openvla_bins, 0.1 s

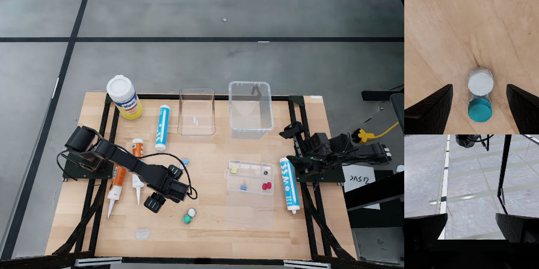R 269 35 764, -85 -17 -50, 12 86 -49, 80. L -148 235 982, 1 40 92, -52 79 -34, 48. Camera 1040, 0 -40 -92

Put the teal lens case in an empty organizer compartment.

128 128 128 128 128 128 255 127 129 129 128 127 128 154
